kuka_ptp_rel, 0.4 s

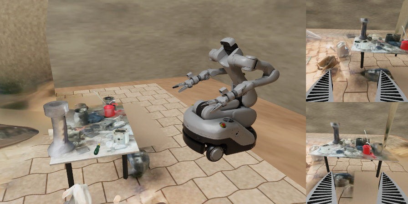R joints -127 3 8 -164 4 -17 6, 343 -259 225, 94 0 -35, 1 -100 2, 119. L joints 128 -4 -9 -164 -6 18 -6, 332 259 213, 93 0 -38, 0 -100 2, 119. Base. Camera 1276 1643 863, -32 -88 -34, -94 34 0

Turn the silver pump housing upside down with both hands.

R: GRIP(118.5)
SET_base({forward 14.1, left 13.3, turn_left -0.50})
